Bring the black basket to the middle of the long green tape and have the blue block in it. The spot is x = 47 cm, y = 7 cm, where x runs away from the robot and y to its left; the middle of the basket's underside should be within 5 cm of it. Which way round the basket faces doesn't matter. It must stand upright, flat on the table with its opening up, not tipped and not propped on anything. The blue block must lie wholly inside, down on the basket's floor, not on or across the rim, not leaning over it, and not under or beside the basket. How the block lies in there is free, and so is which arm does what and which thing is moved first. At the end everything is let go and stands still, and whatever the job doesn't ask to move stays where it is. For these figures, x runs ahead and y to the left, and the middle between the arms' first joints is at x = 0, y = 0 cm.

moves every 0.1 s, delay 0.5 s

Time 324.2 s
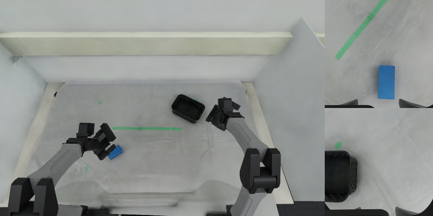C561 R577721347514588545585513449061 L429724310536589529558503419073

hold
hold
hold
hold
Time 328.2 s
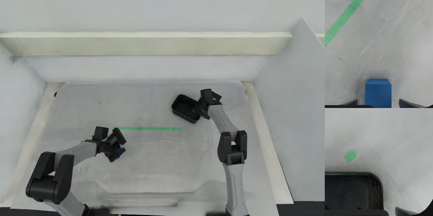C561 R565740371514590542586510450061 L438743310537590523556499417073

hold
hold
R499499500500500500460 L500499500500500500460
R499500499500500500460 L500499500500500500460
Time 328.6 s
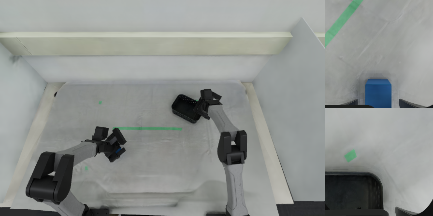C561 R565740372514589543586510450061 L438743311537590523556499417073

R499500499500500500460 L500499500500500500460
R500500499500500500475 L500500500500500500462
L500500500500500500464
L500500500500500500464
L500500500500500500464
R499489498 L500495500
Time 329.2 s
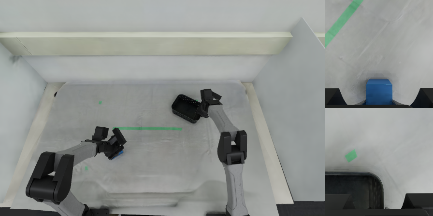C561 R565740372514589543586511450014 L438743311537590523556499417038

R497479497 L500490500
R486472492 L500485500501499500490
R476465490 L501481502502497500490
R467459488503499500496 L501479503502496500490
R459462485504499500496 L500480502501493500490
R456467484505500501496 L500480501501492500490
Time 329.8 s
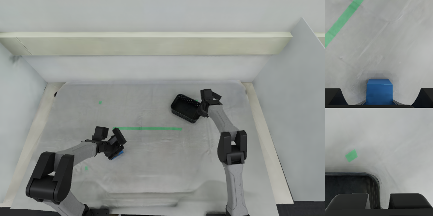C561 R565740371513590541586510450003 L438743310537590523556498417037

R459472485505501501496 L500480501500491501490
R462475486505503500496 L500480502500490501490
R463476486505503500496 L501480504501490501490
R463475487506503500496 L501480503501490500490
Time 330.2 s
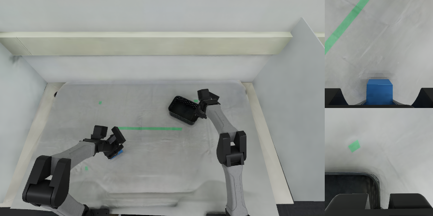C561 R557736366512591539588508452003 L438738311536590525558499419037

R461473487507503501496 L503480503501491500490
R460473487507503501496 L503480503501491500490
R461473487507503501496 L504481504501491501490
R461474487506503501496 L504481505500491501490
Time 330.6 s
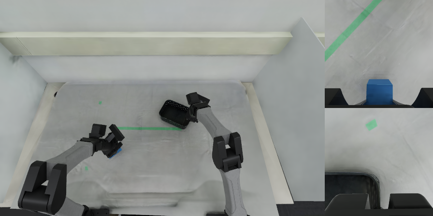C561 R544736358512592538589507455003 L437733312534590528565499424037

R461475486506504501496 L505482507500491501490
R463476485506504501496 L504482508501490500490
R462477485506504501496 L505484509501490500490
R462480484505503501496 L505485509501490500490
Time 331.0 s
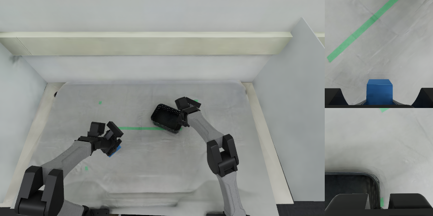C561 R533735352512592538589507456003 L437728313532590530571499429037

R464481486505503501496 L506486509501491500490
R475481494506504502496 L504490505500493501490
R481487499506504502496 L504494505499493501490
R485492501506504502496 L505496506499493501490
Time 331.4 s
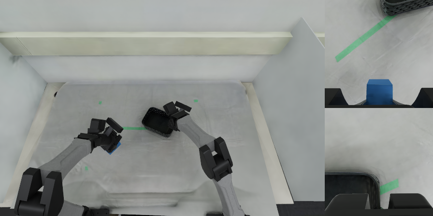C561 R520735346511591539590507457003 L437724316528590533576499435037

R486496502505503501496 L505498507499493501490
R486499499504503501496 L505501505497494501490
R488501498503502500496 L504505501496495501490
R492504500503502500496 L503507500496495501490
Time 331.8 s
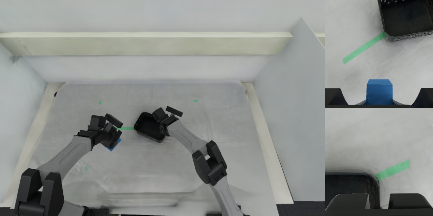C561 R509735338511591539591507458003 L438720319526589537581500442037

R496507501502502500496 L503507500496496501490
R499510501502503499496 L504507500497495501490
R500513498 L504507500497495501490
R501515497 L504507500497495501490
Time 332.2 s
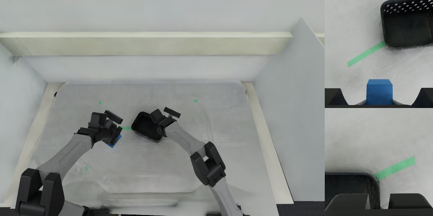C561 R505735338510590542590509457003 L439717323524588540584501446037

R501514496 L504506502497496501490
R501511496 L503506500497497501490
R501508496 L503506499497498501490
R500506496 L503507496497499501490
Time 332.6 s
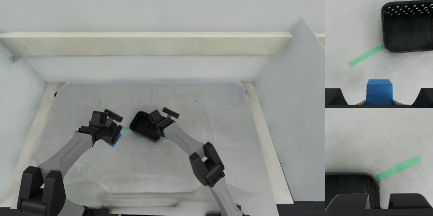C561 R503736339509589544590512458003 L439717324523589540587501450037

R500506496 L503507496497499501490
R500504497 L503507496497499501490
R500503499 L503507496497500501490
R501502500 L502506496
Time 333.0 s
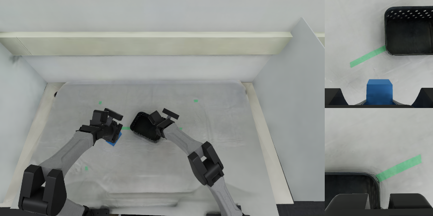C561 R504738339509590544590511457003 L440717325521589541588500453037

R502502500 L501504498
R502501500
R502501499
hold
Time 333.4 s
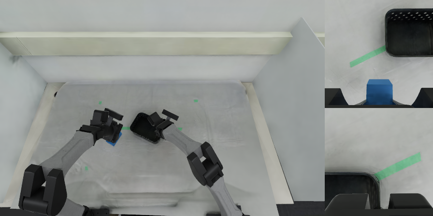C561 R503739338511589544589511456003 L440718325521589540589500454037

hold
hold
hold
R501500500499499500540
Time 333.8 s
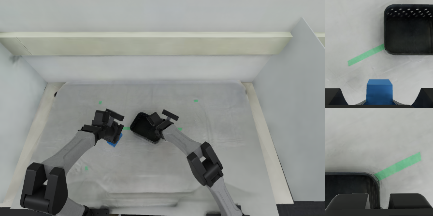C561 R503739338511589544589511456003 L440719324520590539589500454037

R501500500499499500540
R501500500500499500534
R501500500500499500512
hold
R499498502
R499497502
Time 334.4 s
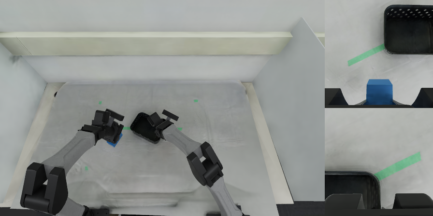C561 R503740338511589544589511455022 L440719324520590539589500454037

R498497502
R498498502
R496484495
R495471488
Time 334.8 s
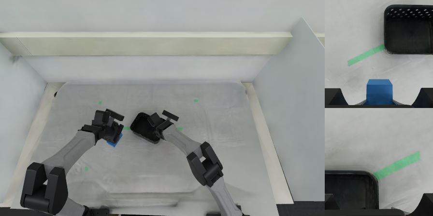C561 R504740337511589543589510456046 L440719324520590539589500454037

R495468487
R496455485502500502500 L508500504
R498446484504501502500 L516500508
R503442481504502501500 L522501510
R501454488504502502500 L515501507
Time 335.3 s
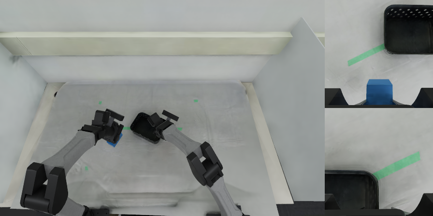C561 R504740337512590543589509456045 L440719324520590539589500454037

R512464489504502501500 L519501509
R525473486502502499500 L525501513500497501490
R535474484502502497500 L533501517500497501490
R527473491503501499500 L526501512500497500490
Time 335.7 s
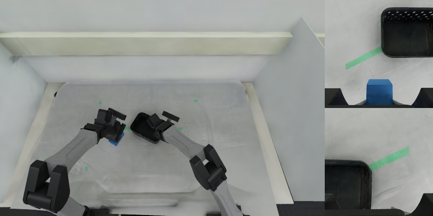C561 R506732331514590540590505457045 L444719326521590539588500452037

R532472496504501499500 L524501513500496500490
R537475495504501498500 L525501515500496500490
R543477491503501497500 L532501518500497500490
R534479494503501497500 L526502512
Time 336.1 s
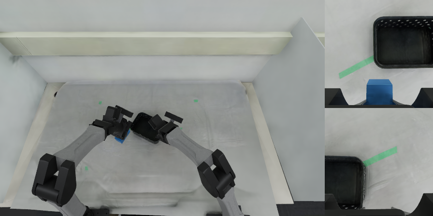C561 R510725325515590540590504457045 L452719330521590538587500451037

R529480496503500497500 L527502513500497500490
R526481495503500497500 L528503515500496500490
R529482493503500496500 L534503519500497500490
R522483497503500498500 L524503512
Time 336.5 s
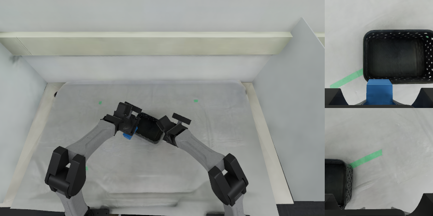C561 R522721321519590540590501456045 L464720337520590538588501452037

R513484501504500499500 L522512512
R506487502503500500500 L522520513500497501490
R504488501503501500500 L525527515500497501490
R504488501503501501500 L516521507
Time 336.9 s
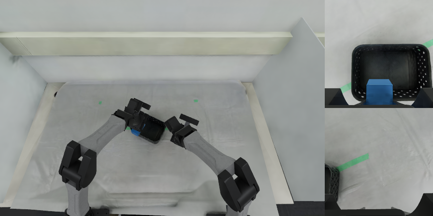C561 R531719319522589540590497457045 L474720342520590538588501452037

R504488501503501501500 L507522502
R503489501 L500520503
R502493501 L499522505
R502498500 L496526500
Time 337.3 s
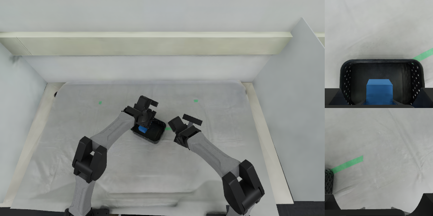C561 R534718319523589540590496457045 L482723347520590539588501452037

L494525496497498502490
L493525493497498502490
L492524493497498502490
L492523493497498502490
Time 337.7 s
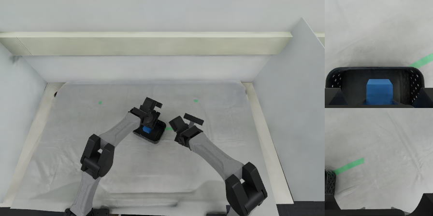C561 R534715319522588542590498457045 L486729348520590540588501453037

L492524492497499502490
L492525492497499502490
L492526492496499502490
L492524492496499502490
